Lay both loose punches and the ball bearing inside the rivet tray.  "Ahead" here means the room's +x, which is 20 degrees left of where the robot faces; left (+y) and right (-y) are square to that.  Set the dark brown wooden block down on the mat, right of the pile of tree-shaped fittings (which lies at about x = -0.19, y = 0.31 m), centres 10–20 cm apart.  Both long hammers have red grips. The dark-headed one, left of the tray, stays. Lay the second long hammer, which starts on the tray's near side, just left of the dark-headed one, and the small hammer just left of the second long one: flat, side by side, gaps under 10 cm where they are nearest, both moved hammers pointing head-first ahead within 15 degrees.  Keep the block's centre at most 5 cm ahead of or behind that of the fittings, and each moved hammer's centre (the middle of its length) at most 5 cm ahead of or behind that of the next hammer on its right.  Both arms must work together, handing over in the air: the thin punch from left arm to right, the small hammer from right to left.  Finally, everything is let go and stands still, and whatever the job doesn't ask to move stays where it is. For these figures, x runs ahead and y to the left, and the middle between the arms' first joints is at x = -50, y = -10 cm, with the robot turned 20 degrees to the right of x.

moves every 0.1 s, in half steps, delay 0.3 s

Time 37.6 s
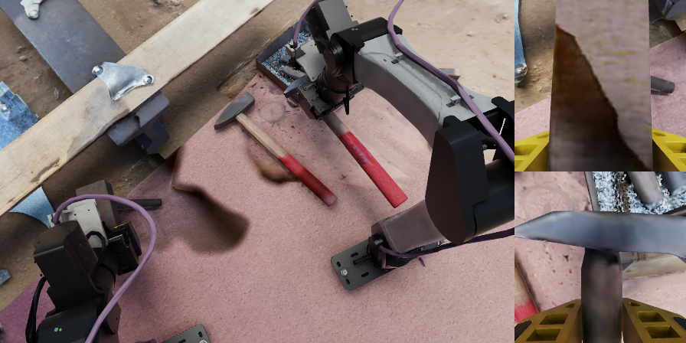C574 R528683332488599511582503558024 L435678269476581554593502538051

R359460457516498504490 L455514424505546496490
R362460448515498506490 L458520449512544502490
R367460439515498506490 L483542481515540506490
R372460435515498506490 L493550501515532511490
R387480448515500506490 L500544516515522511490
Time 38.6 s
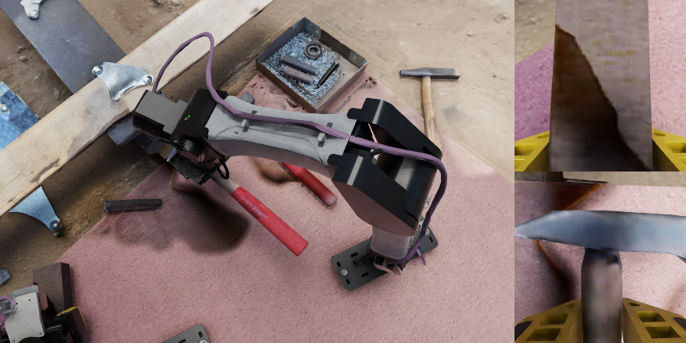C574 R476687302488599507567502575024 L412695237486586549596501526051

R478512531516508512490 L518512517511504492490
R473498531518506513490 L521512516511504492490
R476488530518504513490 L522508517511502492490
R477488528516504512490 L523504515511502492490
R480492528515504511490 L523504515509502492490
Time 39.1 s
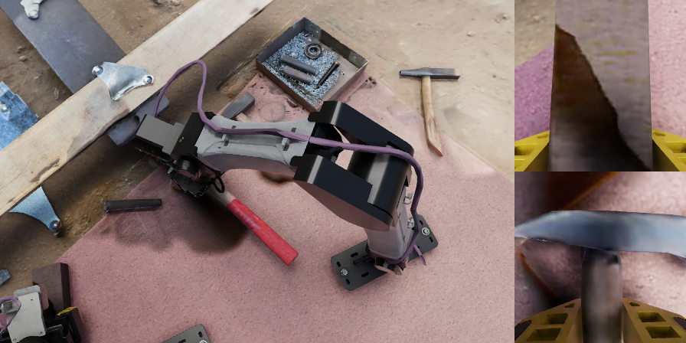C574 R474699301489599508568502573024 L410698237484586549597504525051

R478496527515504511490 L524502514509502492490
R478498527513504510490 L524502514509502492490
R478502527513502510490 L524502514509502492490
R481500526512502511490 L524502514510502490490
R480500528512502511490 L524502514510502490490
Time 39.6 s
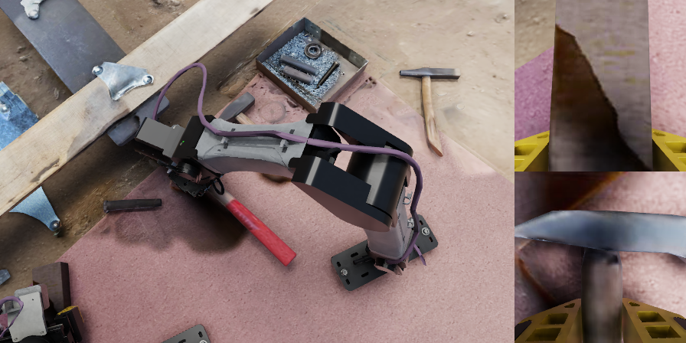C574 R474699301489599510569500572024 L410698237483585550597505525051

R481500526510502510490 L524502514509502489490
R479500525510502510490 L524502514509502489490
R479500525510502510490 L524502514510502490490
R479500525510502510490 L524502514509502492490
R481500526510502510490 L524502514510502490490
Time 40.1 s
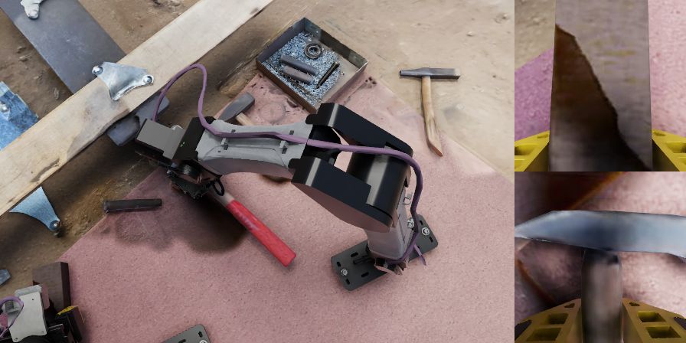C574 R474700301488599511569500572024 L410698238483585550597505525051

R479500525510502510490 L524502514509502489490
R479500525510502510490 L525502512509502489490
R479500525510502510490 L525502512509502489490
R478500527510502510490 L525502512509502489490
R481500526510502510490 L525502512509502489490
R481500526510502510490 L525502512509502489490
R479500525510502510490 L524502511508502491490
R479500525510502510490 L522502510507502492490
R481500526510502510490 L514500508506502494490
R479500525510502510490 L510498506
R479500525510502510490 L507498504
R481500526510502510490 L506498506
R481500526510502510490 L504498505
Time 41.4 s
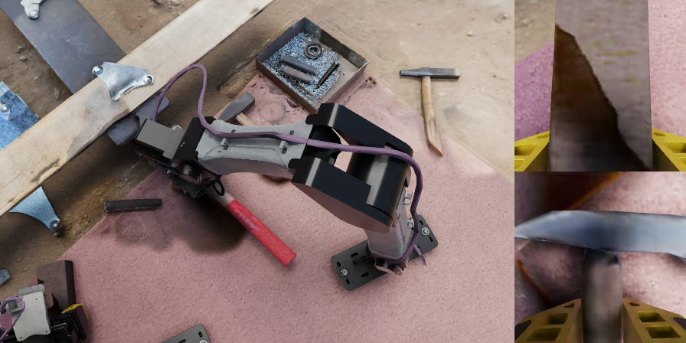C574 R474700301488599511569500572024 L412699238485584552597502525051

R479500525510502510490 L504498505
R481500526510502510490 L504498505
R480498528510502510490 L504498505
R479500525510502510490 L504498505
R479500525510502510490 L504498505
R479500525510502510518 L505498503503500499518
R481500526510502510518 L503498502501500498518
R481498526510502510516 L502498501500500500516
R494496519507502504500
R501498514505502498500
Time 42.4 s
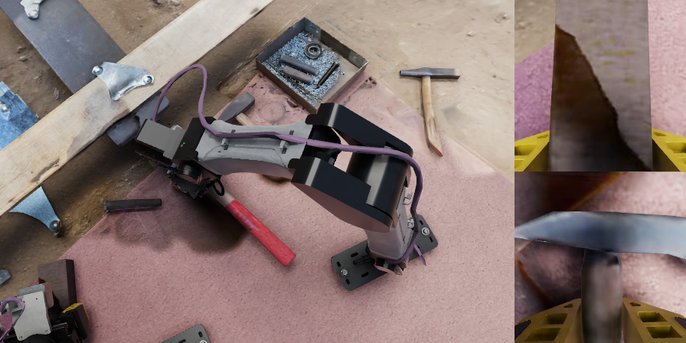C574 R472700302485598512569501572040 L413698239486583554597501524067

R505500512506502497500
R508500511506502497500
R505498512505502498500
R508480511506502497500 L502484497
R508462511505502496500 L500466496
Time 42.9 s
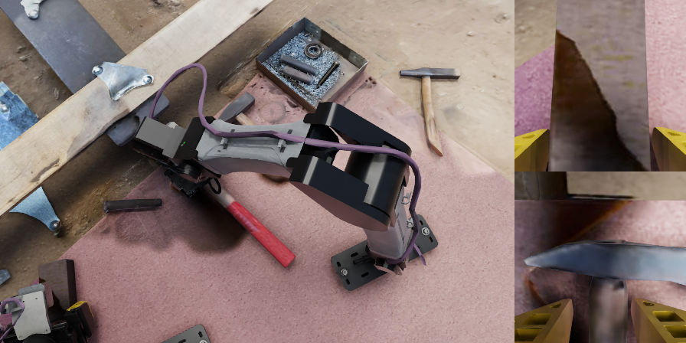C574 R470700303483598513569502572041 L413698239486583554597500524068

R504426509505498496500 L500424496496498500500
R496390507507494499500 L496390495492498498500
R470378492509472505508 L504376493482496495500
R456382473508452507508 L521382491474494485500
R439414454508430507500 L537414487469492478500
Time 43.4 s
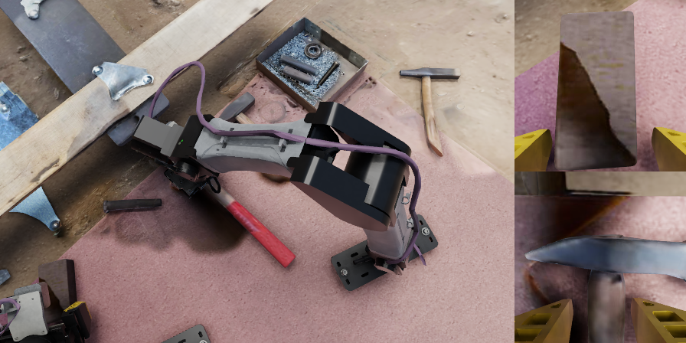C574 R470697303485598512569501572041 L412691239485583554597502524068

R431444436507414504500 L539438480465490476500
R426470431505406503500 L533466477471488479500
R422490435505404503500 L524476477474488485500
R427518445505416503500 L514486478480490491500
R434534454505426503500 L505486482484492496500
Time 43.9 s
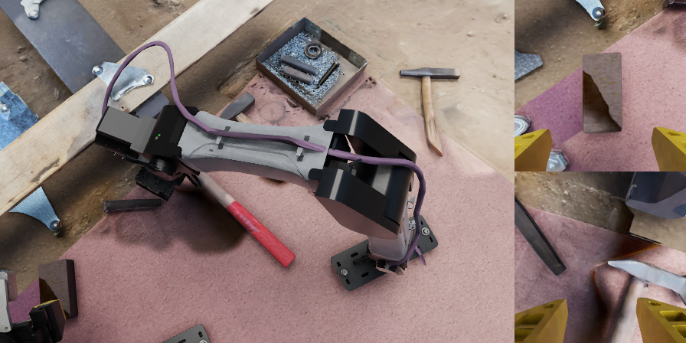C574 R457680296473596509536502593048 L414669240488589544597502523068

R450542470505450503500 L499490486488494500500
R458542485504468505500 L494490490490496501500
R468526496503482506500 L492492491492496502500
R472512500502490508500 L491492492494496503500
R478498502503494506500 L488492493495496504500
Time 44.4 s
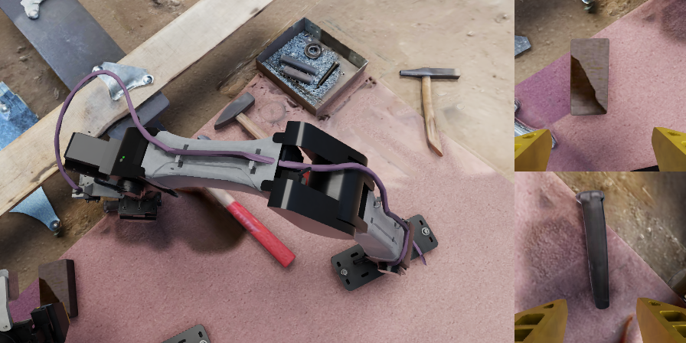C574 R447690287473596498497502600048 L417668239492592537597498526068

R483492502503496506500 L488492493495498504500
R488490500503496504500 L488492493495498504500
R488490500 L488492493495498504500
R491490500 L488492493494498506500
R491490500 L488492493494498506500
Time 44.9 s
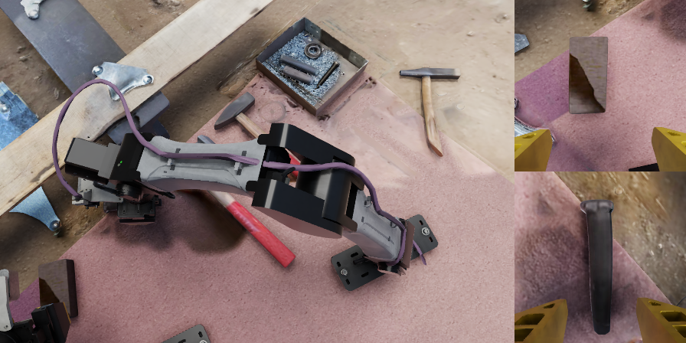C574 R445693287472596497493501600048 L417668239492593537596498526068

R491490500 L490494494495498504500
R491490500 L491496495495498504500
R491490500 L491496495
R491490500 L491496495
R496494500 L491496495
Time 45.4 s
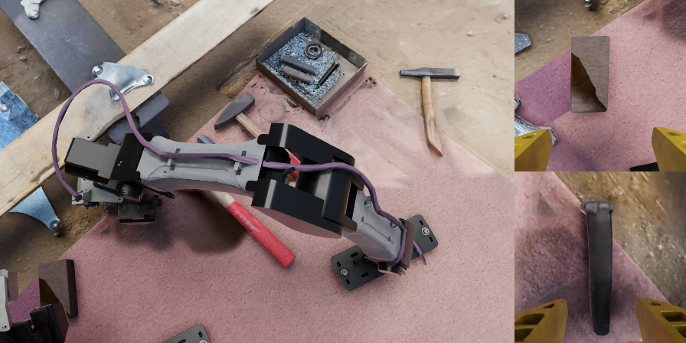C574 R444693287471596497493501600048 L416667238491593537596499526068

L491496495
L491496495
L493496496
L495496497
hold
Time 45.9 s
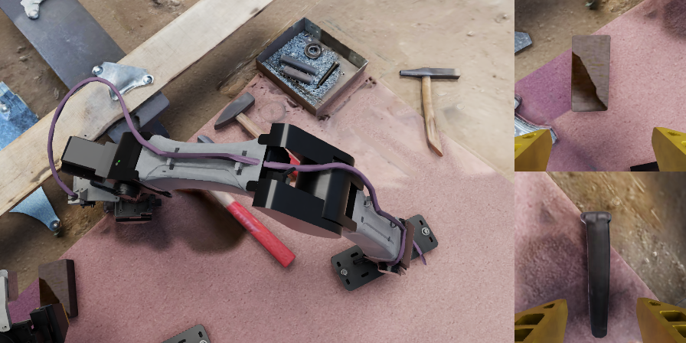C574 R443691288470595497492500600048 L416667238491593536596499526068

hold
hold
hold
hold
hold
